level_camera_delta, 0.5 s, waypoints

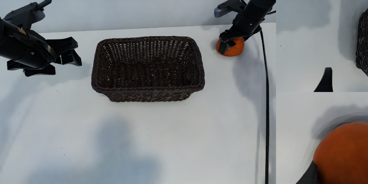R 302 480 464, -6 100 7, 85 1 53, 83. L -191 353 288, 26 90 35, 95 -31 10, 70. Camera 506, -3 86 51, 100 3 0

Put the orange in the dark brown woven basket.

R394363445516510506493 L500500500500500500501
